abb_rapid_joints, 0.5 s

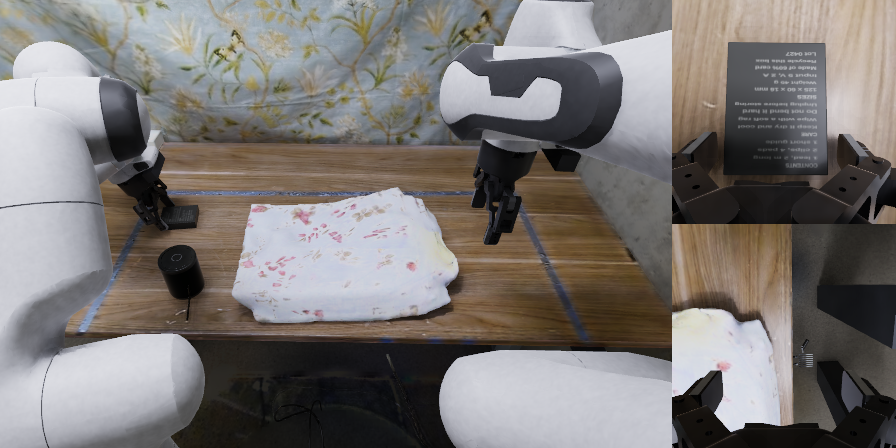R joints 0 -40 -1 -154 0 112 46, 323 -256 303, -3 1 -100, -100 3 4, 85. L joints 15 47 8 -90 -33 126 81, 640 432 20, 2 -36 -93, -99 -11 2, 85. Camera -180 -13 766, 73 0 -68, 1 -100 1
T_ROB_R: MoveAbsJ [-0.5,-39.8,-0.8,-154.2,-0.1,112.4,45.8], vmax, fine, tool0;
T_ROB_R: g_MoveTo 84.9;
T_ROB_L: MoveAbsJ [15.0,47.3,7.6,-90.0,-32.7,125.8,80.9], vmax, fine, tool0;
T_ROB_L: g_MoveTo 84.9;

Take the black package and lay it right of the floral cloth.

T_ROB_L: MoveAbsJ [15.5,47.0,6.9,-91.0,-33.7,127.0,81.3], vmax, fine, tool0;
